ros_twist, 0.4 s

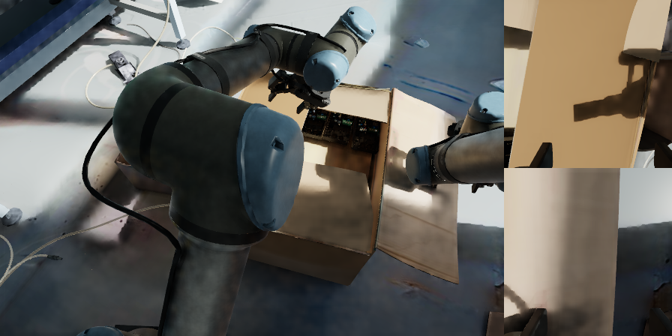R 459 -440 321, -4 -15 -99, -24 -96 16, 87. L 643 17 461, 7 51 -85, 5 85 52, 86. Camera 8 9 1158, 52 10 -85, 5 -99 -9

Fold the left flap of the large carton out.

right_twist: {linear: {x: 0.000, y: 0.000, z: 0.000}, angular: {x: 0.00, y: 0.00, z: 0.00}}
right_gripper: {position: 0.087}
left_twist: {linear: {x: -0.022, y: -0.106, z: -0.093}, angular: {x: 0.13, y: 0.05, z: -0.30}}
left_gripper: {position: 0.087}
